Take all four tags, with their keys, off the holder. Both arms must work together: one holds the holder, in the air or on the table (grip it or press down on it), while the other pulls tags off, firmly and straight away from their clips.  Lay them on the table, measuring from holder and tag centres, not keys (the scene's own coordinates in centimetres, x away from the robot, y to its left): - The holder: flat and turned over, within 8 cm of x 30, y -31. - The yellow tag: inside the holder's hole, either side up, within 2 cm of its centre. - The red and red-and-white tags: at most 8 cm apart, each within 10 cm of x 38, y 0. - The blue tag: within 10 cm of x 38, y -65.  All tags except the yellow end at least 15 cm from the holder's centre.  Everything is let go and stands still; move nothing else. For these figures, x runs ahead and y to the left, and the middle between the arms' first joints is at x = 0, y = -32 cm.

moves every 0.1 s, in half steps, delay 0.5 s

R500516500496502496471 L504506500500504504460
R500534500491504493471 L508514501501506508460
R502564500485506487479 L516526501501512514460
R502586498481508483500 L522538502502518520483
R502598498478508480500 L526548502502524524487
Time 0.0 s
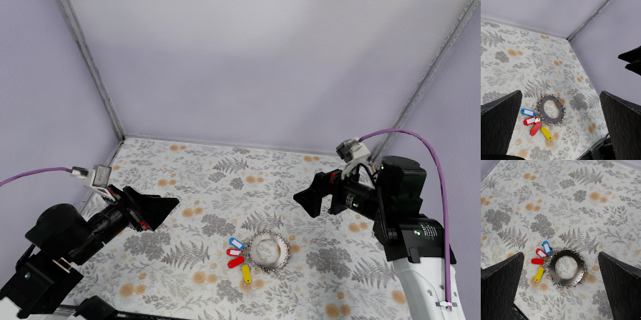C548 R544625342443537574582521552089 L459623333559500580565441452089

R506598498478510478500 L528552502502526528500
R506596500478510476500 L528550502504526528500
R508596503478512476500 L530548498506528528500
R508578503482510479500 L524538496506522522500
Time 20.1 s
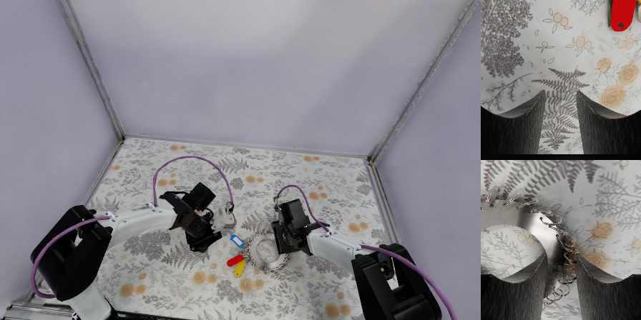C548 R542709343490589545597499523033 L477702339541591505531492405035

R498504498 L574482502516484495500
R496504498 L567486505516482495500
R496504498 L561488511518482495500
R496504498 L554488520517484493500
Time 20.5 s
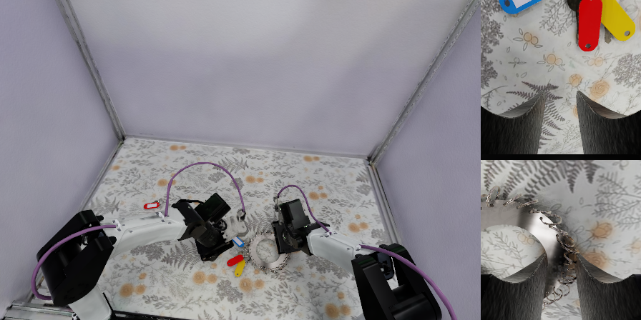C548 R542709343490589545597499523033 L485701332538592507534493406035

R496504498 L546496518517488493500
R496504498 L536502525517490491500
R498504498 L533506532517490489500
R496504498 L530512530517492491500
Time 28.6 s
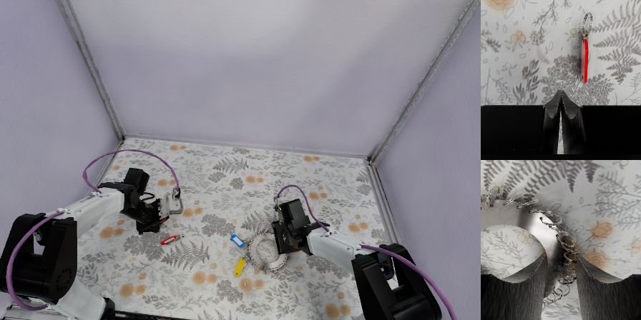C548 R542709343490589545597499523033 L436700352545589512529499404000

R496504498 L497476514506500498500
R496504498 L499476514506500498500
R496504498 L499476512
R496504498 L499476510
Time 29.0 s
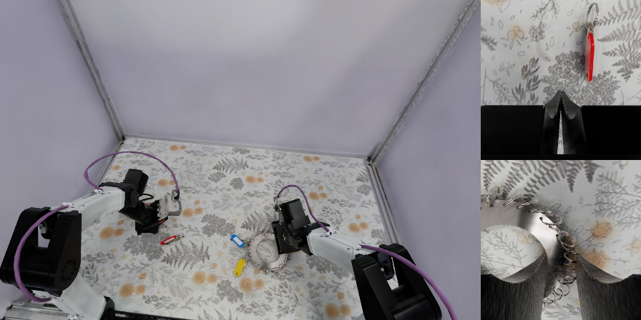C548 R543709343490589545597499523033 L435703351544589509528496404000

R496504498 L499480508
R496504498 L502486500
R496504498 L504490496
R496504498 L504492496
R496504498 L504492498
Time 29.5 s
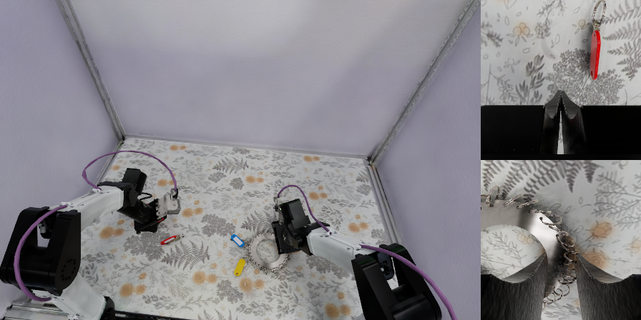C548 R543709343490589545597499523033 L434702352544589511529498404000

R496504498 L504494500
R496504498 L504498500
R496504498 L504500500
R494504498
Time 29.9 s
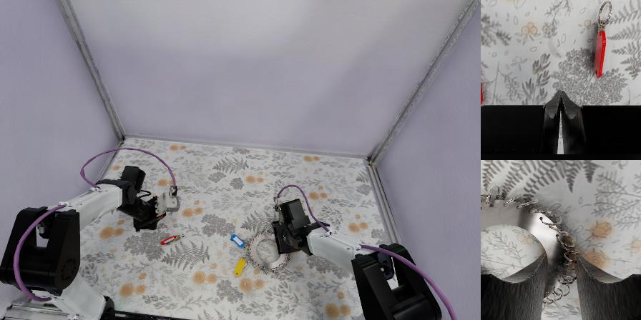C548 R543709343490589545597499523033 L434701353544589512529498404000

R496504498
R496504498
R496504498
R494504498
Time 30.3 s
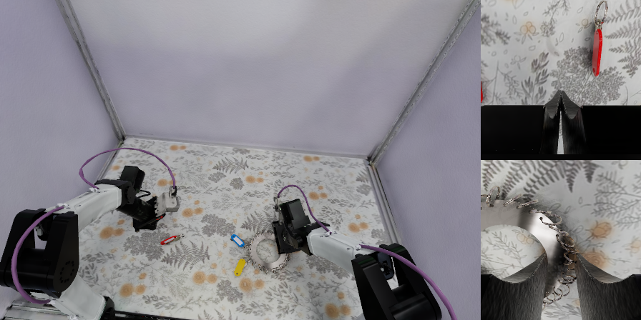C548 R543709343490589545597499523033 L434700353544589512529499404000

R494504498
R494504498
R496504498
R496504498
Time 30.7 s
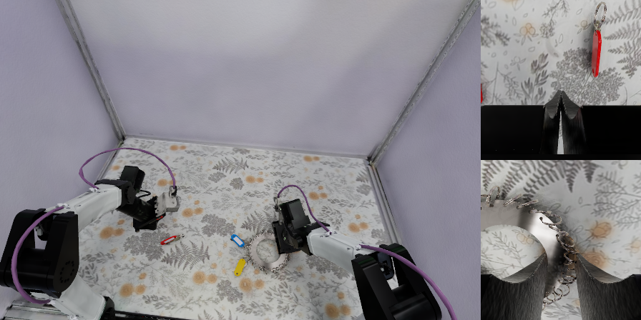C548 R543709343490589545597499523033 L434700353545589512528499404000

R494504498 L506500496500498500540
R494504498 L511498491498496502540
R494504498 L530496480498492504533
R496504498 L543494466496486506500
R494504498 L551500460495484510500
R494504498 L545504464495478512500
R494504498 L523510482497478512500
R494504498 L511526491497480510500
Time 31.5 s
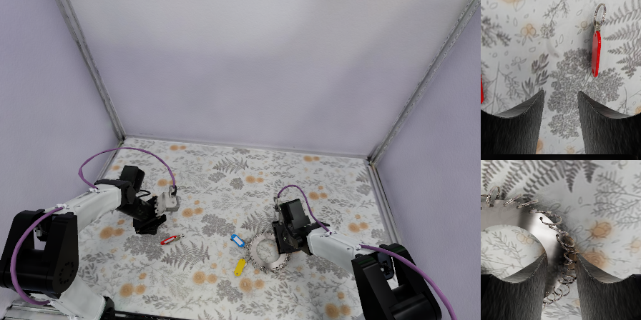C548 R543709343490589545597499523033 L435699353545588513529499404039

R494504498 L506534502499482510500
R494504498 L500532504501486510500
R494504498 L503536508501488508500
R494504498 L501538510501490508500
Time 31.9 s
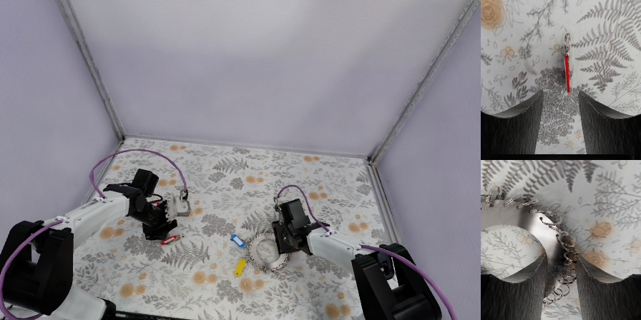C548 R543709343490589545597499523033 L445697346544589512530498405040

R494504498 L499542508499492508500
R494504498 L496540506499494508500
R494504498 L496538506499494508500
R494504498 L494538506499494508500
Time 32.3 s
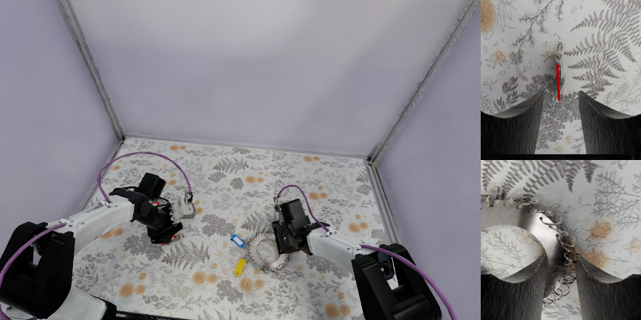C548 R543709343490589545597499523033 L447699345542590513534498406040

R494504498 L496538506499494508500
R494504498 L494538502499494508500
R494504498 L494536502499494508500
R494504498 L492530503499494508500
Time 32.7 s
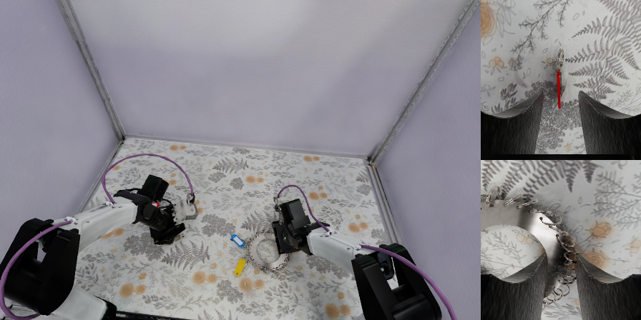C548 R543709343490589545597499523033 L448701346542589514536498407040

R494504498 L492526503499494508500
R494504498 L492524501499494508500
R494504498 L492524499497494508500
R494504498 L490524499497494508500
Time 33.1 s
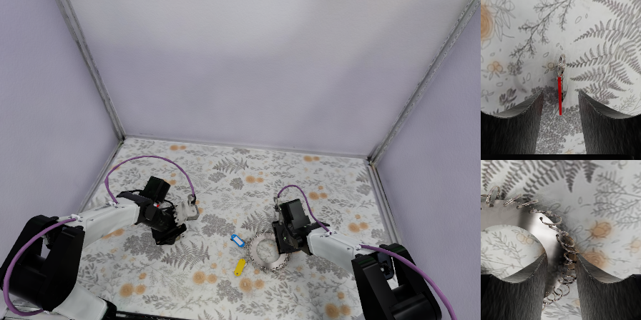C548 R543709343490589545597499523033 L449704346542589515536498407040

R494504498 L490522499497494508500
R494504498 L490520499499496508500
R494504498 L494514500498498506500
R494504498 L496506502
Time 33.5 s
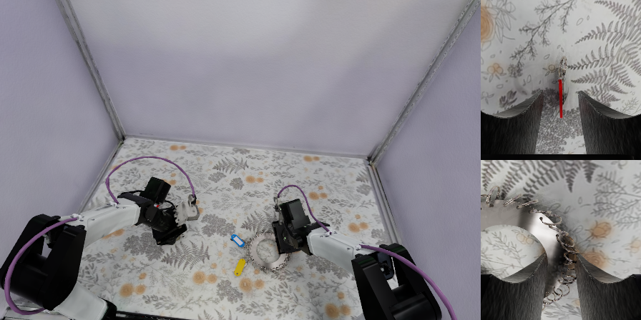C548 R543709343490589545597499523033 L449704347542589515536499407040

R494504498
R494504498
R494504498 L502496502
R494504498 L502496502
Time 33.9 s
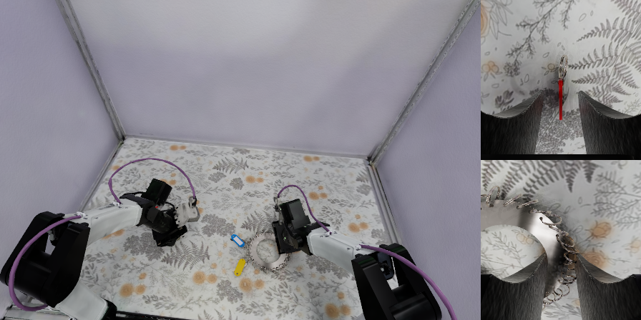C548 R543709343490589545597499523033 L448707346539591514538498407040

R494504498 L502496502
R494504498 L502496502
R494504498 L502496502
R494504498 L502496502
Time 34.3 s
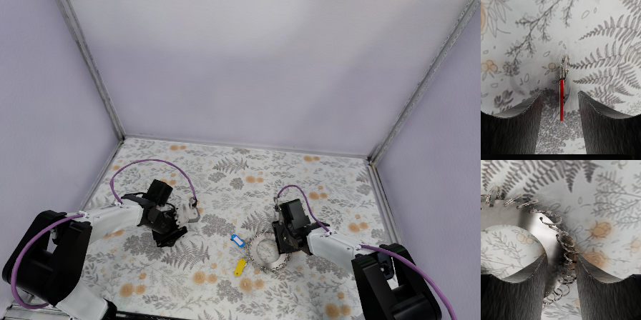C548 R543709343490589545597499523033 L448708346538591514538499408040

R494504498 L502496502
R494504498 L502496502502500498460
R494504498 L502496502502500498460
R494504498 L502496502502500498475
R494504498 L502496502
R494504498 L502496502
R494504498 L502496502
R494504498 L502488502
R494504498 L502478500
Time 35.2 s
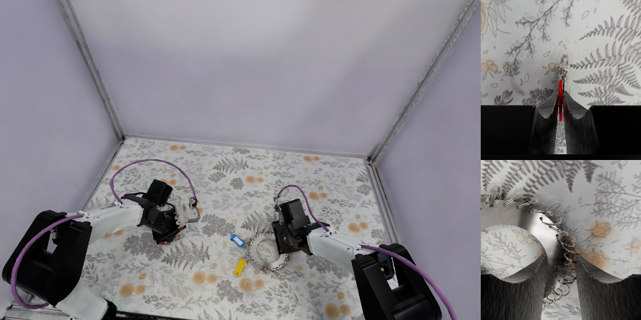C548 R543709343490589545597499523033 L448708346538591514538499408005

R494504498 L496464506506502502496
R494504498 L491452513510504503496
R494504498 L474456528523510508496
R494504498 L457470540533514513496
R494504498 L438486549542516519496
R494504498 L428498558548518520496
R494504498 L427504562552520524496
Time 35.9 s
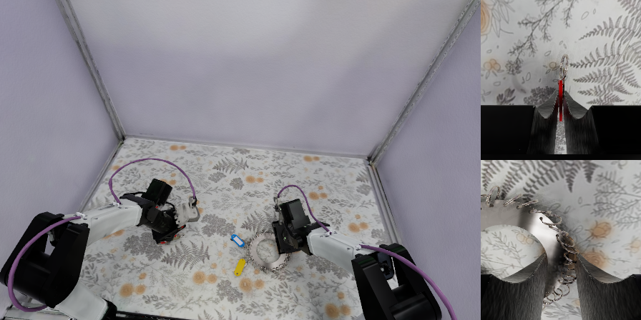C548 R543709343490589545597499523033 L448705347539591516538500407005

R494504498 L429502570556522524496
R494504498 L436496573558522523496
R494504498 L441492571556520522496
R494504498 L453488562548516518496
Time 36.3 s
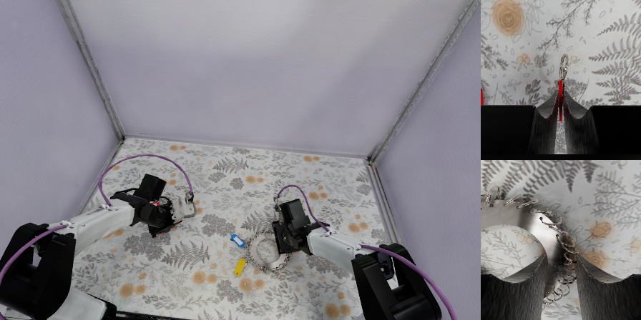C548 R543709343490589545597499523033 L444700352538588527533515407005

R494504498 L462494553545514516496
R494504498 L469500545543510515496
R494504498 L473508536539508513496
R494504498 L478508530531504512496
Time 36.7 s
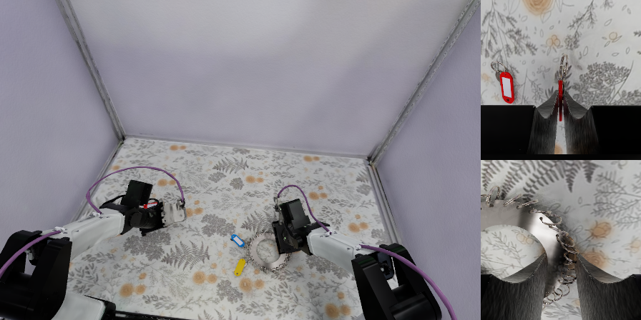C548 R543709343490589545597499523033 L435702359534584543523536410005

R494504498 L482508528527502510496
R494504498 L486514521521500508496
R494504498 L485520513517498509496
R494504498 L485516511511496507496
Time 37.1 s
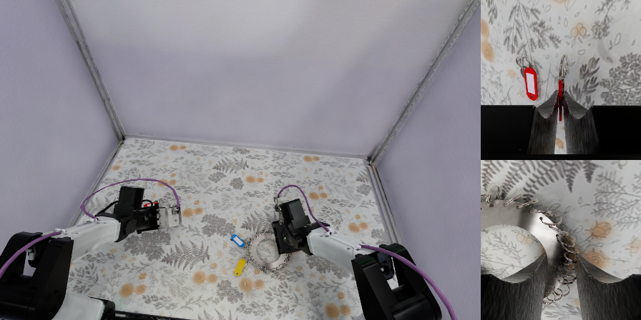C548 R543709343490589545597499523033 L431703364533577555515553417005

R494504498 L487512509509496507496
R494504498 L489510509506498506496
R494504498 L488512505504498506496
R494504498 L488516499502498506496
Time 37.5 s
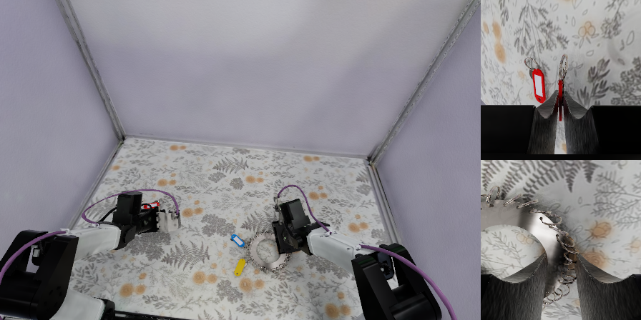C548 R543709343490589545597499523033 L430704366533571562512562423005

R494504498 L488516497
R494504498 L488514497
R494504498 L488512499
R494504498 L488514497
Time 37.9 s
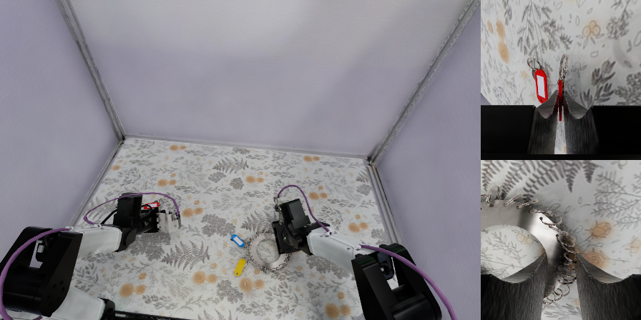C548 R543709343490589545597499523033 L430705368533569565512565425005

R494504498 L490512497
R494504498 L492508499
R494504498 L494500502
R494504498 L496498502
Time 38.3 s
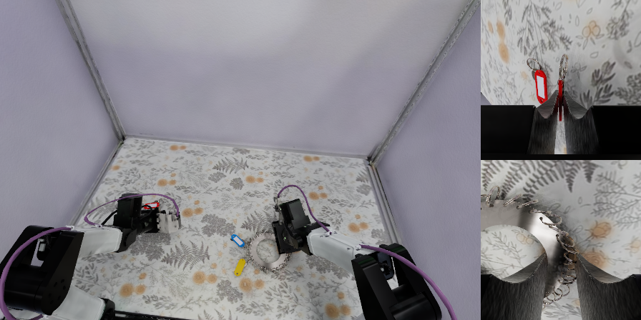C548 R543709343490589545597499523033 L430705368533568566511566426005

R494504498
R494504498
R494504498
R494504498
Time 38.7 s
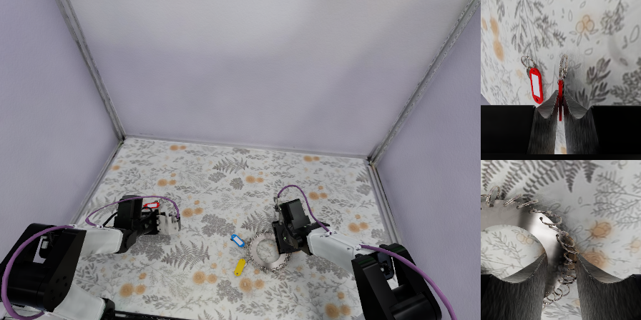C548 R543709343490589545597499523033 L429707367531569565510566426005

R494504498
R494504498
R494504498 L502498498498500498518
R494504498 L502494496498500498518
R494504498 L501490492498500500534
R494504498 L503484488498500500520
R494504498 L505480482498500498532
R494504498 L504484476496500498520
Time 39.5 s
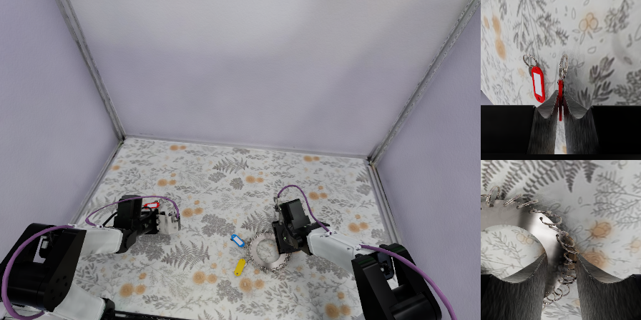C548 R543709343490589545597499523033 L428707368530569566510567426006

R494504498 L506484473496500498513
R494504498 L508486471
R494504498 L508484469494500498500
R494504498 L508484469494500498500
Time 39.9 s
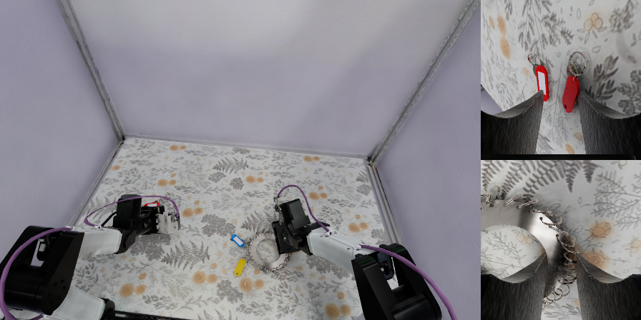C548 R543709343490589545597499523033 L428705368530568567510568427042

R494504498 L517476461490496497488
R494504498 L530470451488492495488
R494504498 L554478444481482491491
R494504498 L568488442477474486500
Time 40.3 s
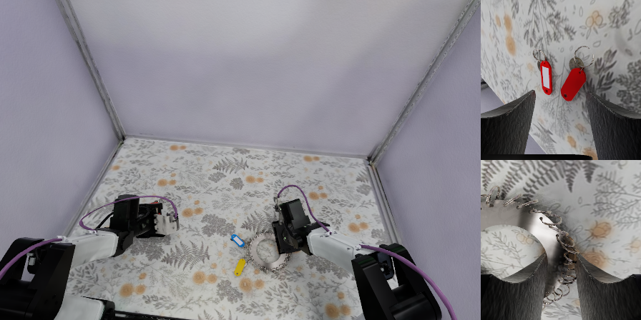C548 R543709343490589545597499523033 L428701366530567568510569428058

R494504498 L556498453477470486500
R494504498 L555500462477462486500
R494504498 L557494465479458484500
R494504498 L560492471481458483500
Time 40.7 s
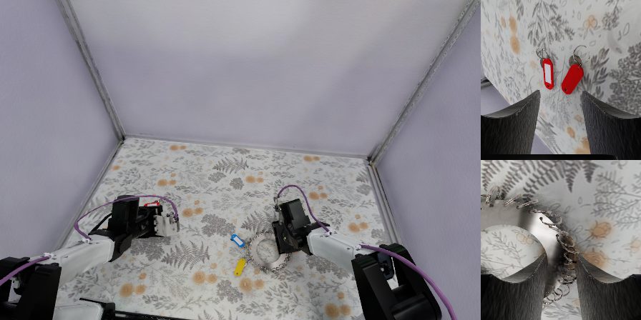C548 R543709343490589545597499523033 L431697362530567568511568428047

R494504498 L568496467478458482500
R494504498 L565500465477454484500
R494504498 L559498465479456486500
R494504498 L565498463479456484500
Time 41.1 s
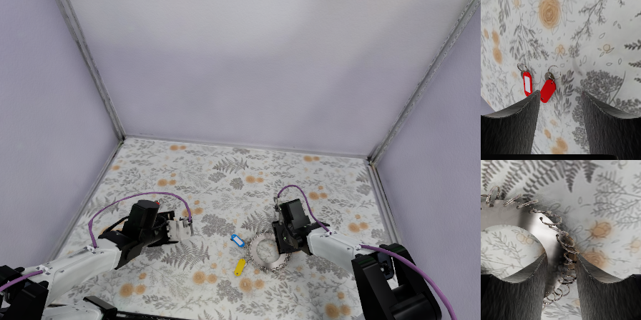C548 R543709343490589545597499523033 L442697354529572563520560422047

R494504498 L565498461479454484500
R494504498 L561498463481456485500
R494504498 L565498463481456485500
R494504498 L567496461481456485500
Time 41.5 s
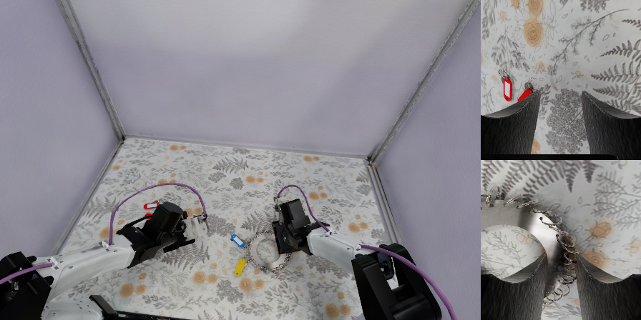C548 R543709343490589545597499523033 L454697349526576560535550421047

R494504498 L563496463481458485500
R494504498 L567496461481458485500
R494504498 L567498459481458485500
R494504498 L563498461481460487500
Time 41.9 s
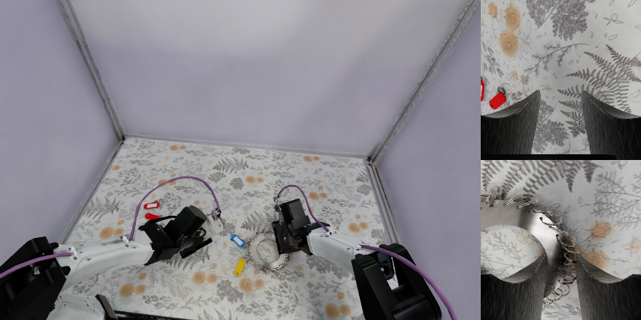C548 R543709343490589545597499523033 L465698344522580556551539423047

R494504498 L569498458481460487500
R494504498 L569498456479460488500
R494504498 L565496459481462489500
R494504498 L567498457481462489500
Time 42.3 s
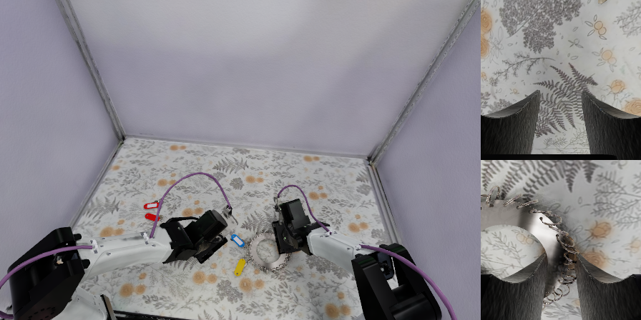C548 R543709343490589545597499523033 L476698339520584551565528429047

R494504498 L568498452479460490500
R494504498 L563500457481464489500
R494504498 L555506458481468491500
R494504498 L545510460483472493500
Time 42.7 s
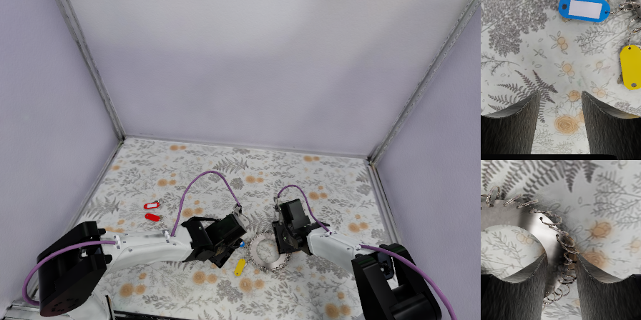C548 R543709343490589545597499523033 L488699334519587546577516438047

R494504498 L530508468486480495500
R494504498 L518512476490486499500
R494504498 L507518481494492500500
R494504498 L505522486496494502500
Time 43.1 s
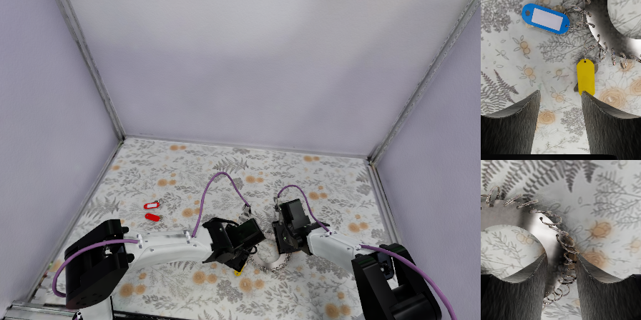C548 R543709343490589545597499523033 L500699329518589542586506450047

R494504498 L503526488
R494504498 L503526488
R494504498 L501526488
R494504498 L501526488
